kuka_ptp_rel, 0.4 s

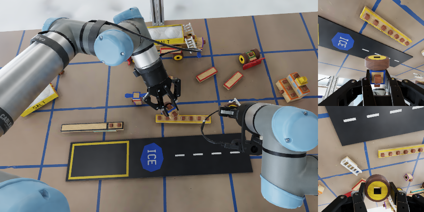R joints 87 -103 140 -156 -84 -173, 443 -238 173, 48 7 -87, 11 98 14, 52. L joints -107 -120 -78 -102 61 -40, 454 -39 174, -57 -34 -75, 51 -86 1, 32. Camera 197 -27 807, 40 4 -92, -3 -100 -6

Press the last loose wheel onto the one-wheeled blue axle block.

R: PTP_REL {A1 10.58, A2 3.67, A3 1.26, A4 -14.15, A5 1.48, A6 -8.07}
R: GRIP(11.3)
L: GRIP(0.0)
